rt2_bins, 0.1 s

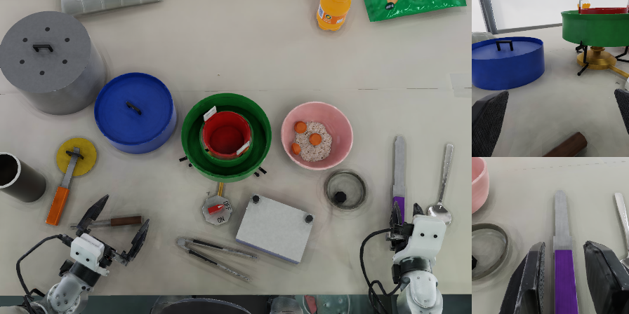R 290 -298 56, 93 0 -36, 0 -100 1, 29. L 231 193 59, 91 -42 -2, -42 -91 -2, 80. Camera 93 -16 923, 29 3 -96, 10 -99 0

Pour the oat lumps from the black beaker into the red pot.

0 128 128 128 128 128 128 165 126 137 128 126 131 141 0
